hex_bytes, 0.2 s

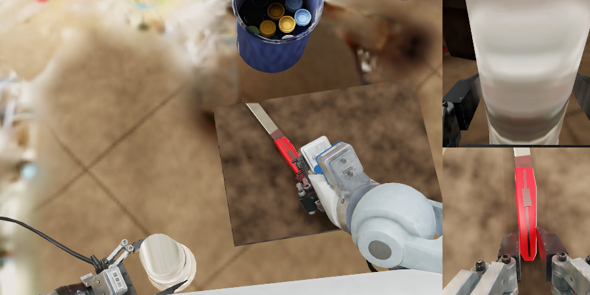R 131 1046 235, -23 88 41, 84 -3 53, 17. L -78 1109 104, 86 28 42, 44 0 -90, 76. Camera 1205, 0 97 26, 100 0 0

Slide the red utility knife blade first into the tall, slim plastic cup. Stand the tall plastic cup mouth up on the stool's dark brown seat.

88F81571D8447ED6C6FFF95D7F77B78027968F7A7B
